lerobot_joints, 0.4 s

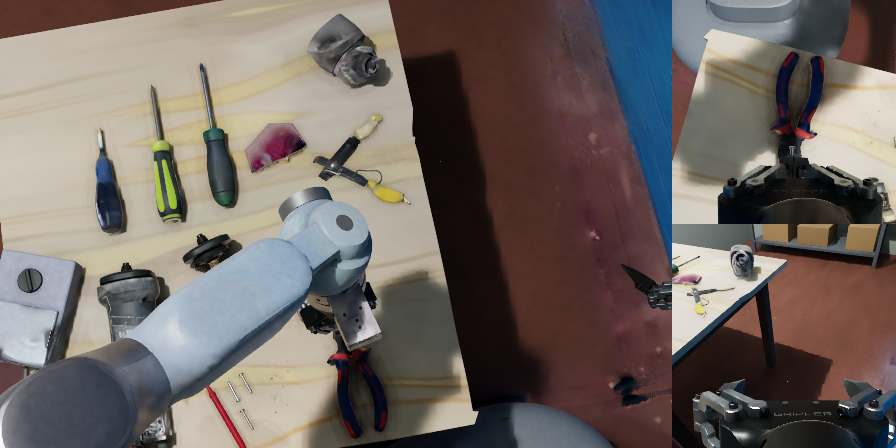R joints -113 76 71 135 20 -33 -38, 291 -327 93, 77 23 -60, 25 -97 -4, 103. L joints -51 -62 101 -106 -7 -21 57, 344 91 66, -17 0 -98, -1 100 0, 3. Camera 207 160 1242, 23 -10 -97, -39 -92 0
{"right_j1.pos": -113.3, "right_j2.pos": 76.5, "right_j3.pos": 70.6, "right_j4.pos": 135.1, "right_j5.pos": 19.9, "right_j6.pos": -33.1, "right_j7.pos": -37.5, "right_grip.pos": 100, "left_j1.pos": -51.1, "left_j2.pos": -62.3, "left_j3.pos": 101.0, "left_j4.pos": -106.4, "left_j5.pos": -6.7, "left_j6.pos": -21.4, "left_j7.pos": 56.8, "left_grip.pos": 3}

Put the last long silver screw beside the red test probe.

{"right_j1.pos": -113.3, "right_j2.pos": 76.5, "right_j3.pos": 70.6, "right_j4.pos": 135.1, "right_j5.pos": 19.9, "right_j6.pos": -33.1, "right_j7.pos": -37.5, "right_grip.pos": 100, "left_j1.pos": -54.2, "left_j2.pos": -37.5, "left_j3.pos": 106.6, "left_j4.pos": -117.6, "left_j5.pos": 3.7, "left_j6.pos": -23.9, "left_j7.pos": 59.7, "left_grip.pos": 0}
